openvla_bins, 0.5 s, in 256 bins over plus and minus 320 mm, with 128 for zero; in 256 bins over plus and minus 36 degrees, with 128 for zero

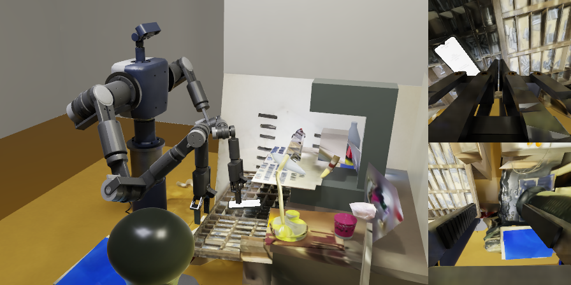R -43 277 1466, 0 95 32, -37 30 -88, 75. L 114 270 1871, 9 95 28, -53 29 -80, 2. Camera 747, 0 -94 -34

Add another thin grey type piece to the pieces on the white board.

128 128 128 128 128 128 255 137 87 128 132 107 127 5
